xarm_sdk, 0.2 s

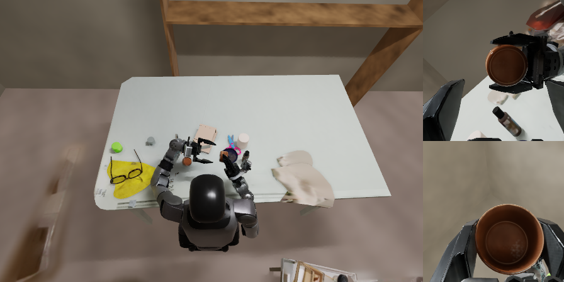R 230 -65 205, 63 49 60, 67 4 -74, 49. L 241 -17 197, -33 -93 12, -74 18 -65, 73. Camera -199 9 1042, 51 -2 -86, -1 -100 2
right.set_servo_cartesian([229.7, -65.2, 205.0, -51.0, -17.6, -66.2])
right.set_gripper_position(508)
left.set_servo_cartesian([240.9, -16.8, 197.2, -79.3, -48.3, 152.3])
left.set_gripper_position(761)

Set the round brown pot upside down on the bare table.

right.set_servo_cartesian([229.8, -65.2, 205.0, -51.0, -17.6, -66.2])
right.set_gripper_position(365)
left.set_servo_cartesian([226.3, -47.7, 200.8, -81.8, -48.3, 154.7])
left.set_gripper_position(751)
